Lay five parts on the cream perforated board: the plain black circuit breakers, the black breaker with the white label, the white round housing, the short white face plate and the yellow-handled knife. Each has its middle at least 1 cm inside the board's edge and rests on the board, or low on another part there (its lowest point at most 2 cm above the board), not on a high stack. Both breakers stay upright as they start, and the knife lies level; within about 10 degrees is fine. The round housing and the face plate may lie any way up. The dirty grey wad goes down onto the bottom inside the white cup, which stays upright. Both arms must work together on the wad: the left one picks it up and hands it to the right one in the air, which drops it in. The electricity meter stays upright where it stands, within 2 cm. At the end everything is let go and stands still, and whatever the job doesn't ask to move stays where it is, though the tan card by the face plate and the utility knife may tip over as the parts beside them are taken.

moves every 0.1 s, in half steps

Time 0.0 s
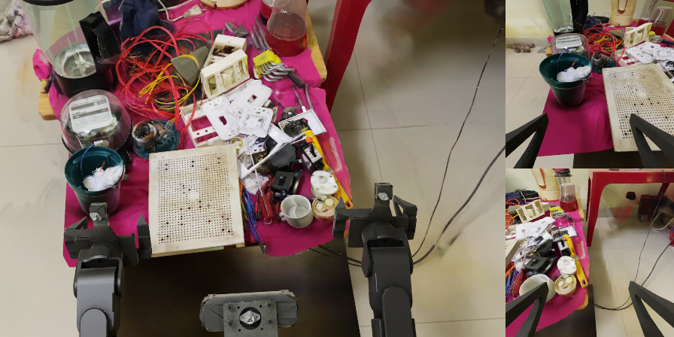C556 R552739393498537593600500503099e567750278 L433741384493539592600501507099e428749267

Le471494503
Le440484503
L506500498501506504500e421478507
L503498498501504504500e421474511
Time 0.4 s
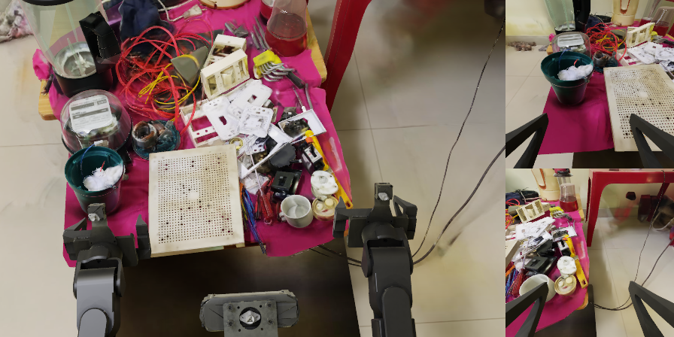C556 R552739393498537593600500503099e567750278 L432742384492540591600500509099e420747268

L506500498e426472515
L511496502502506503500e428470521
L507494503e420464528
Le423462529
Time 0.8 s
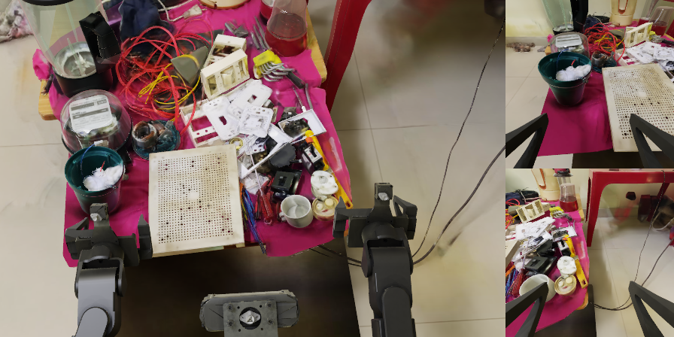C556 R552739393498537593600500503099e567750278 L433742385493539592600501507099e410743271

L499498496
L502500496
L499502496
L496504498
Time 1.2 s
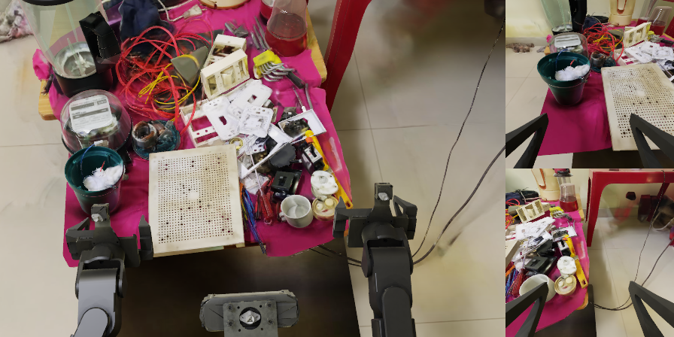C556 R552739393498537593600500503099e567750278 L434742384494539592600501506099e405741272

L494500499
hold
hold
hold
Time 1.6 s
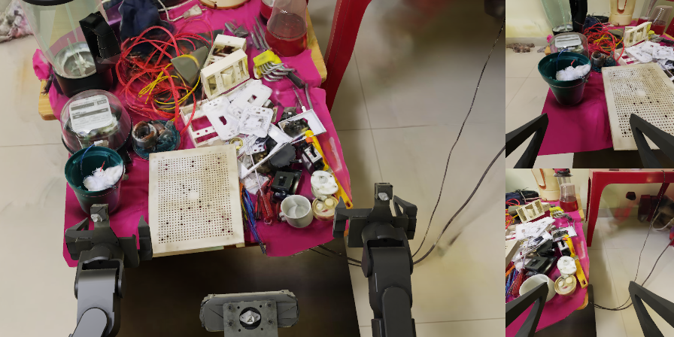C556 R552739393498537593600500503099e567750278 L434742384493539592600501507099e404740273

hold
hold
hold
hold
L519492528492484498460
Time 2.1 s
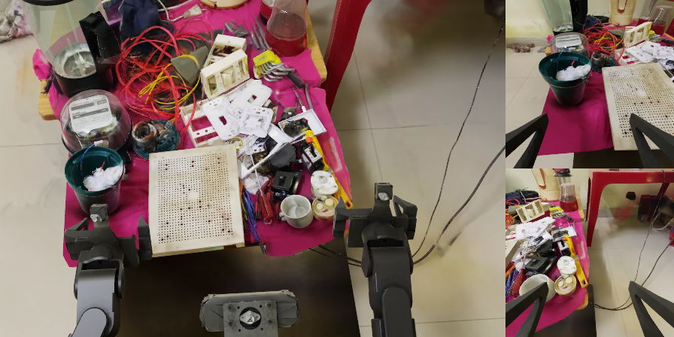C556 R552739393498537593600500503099e567750278 L433742384493539592600501507099e403739273

L535484556485470495460
L571474601484456487460
L576496615473442484460
L557536630467440483460
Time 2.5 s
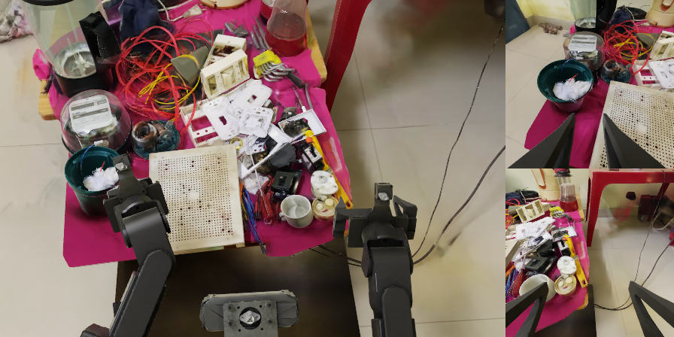C556 R552739393498537593600500503099e567750278 L441735402464552577590498543024e427743303

L529566632464440485473
L480610611459438489492
L451632604457436490500
L458628571465456494500e546422606
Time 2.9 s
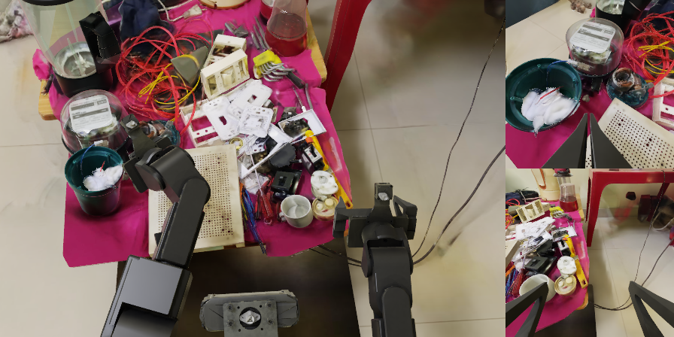C556 R552739393498537593600500503099e567750278 L438743419447563557573501568003e444734325

L475612545474474493500e525440575
L479592516480488499500
L484570494484496501500
L500546488490500499500
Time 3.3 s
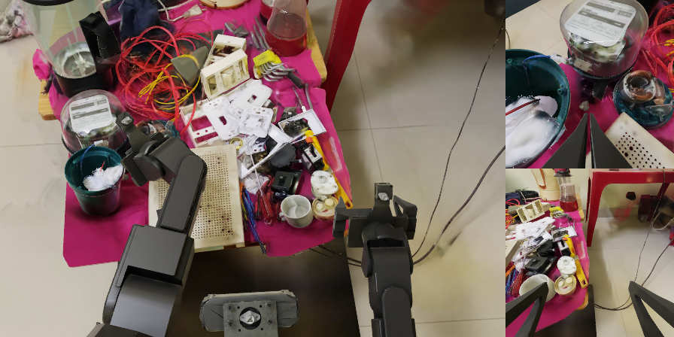C556 R552739393498537593600500503099e567750278 L433755427442568546565505575003e446726336

L507530488493500497500
L508524490493500497500
L508522490495500496500
L508522490
L508520490
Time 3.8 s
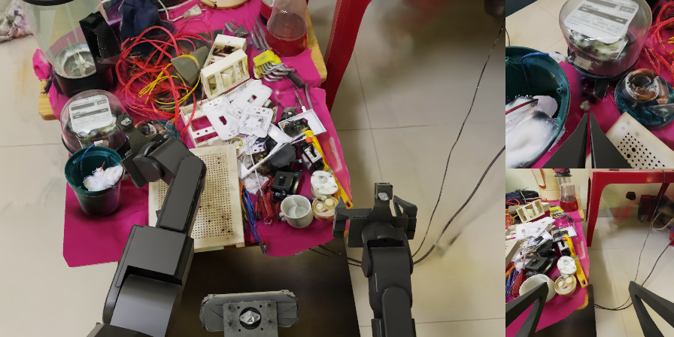C556 R552739393498537593600500503099e567750278 L433756427443568545565505576003e446726335

L509520492
L510516493
L507512496
L503506498
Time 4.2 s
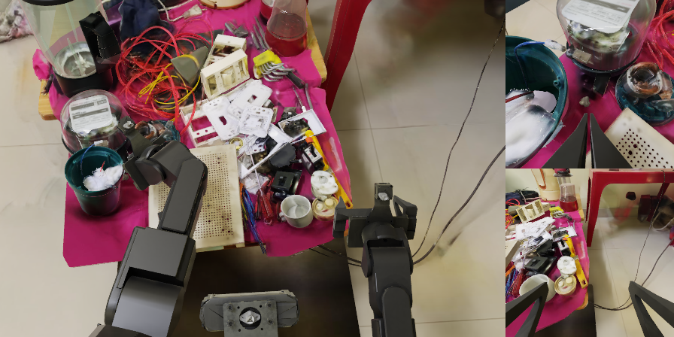C556 R552739393498537593600500503099e567750278 L434758426443570544566506575003e447727335

hold
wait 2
L498516497506504498500
L494530494512510497500
L487536492508506497500
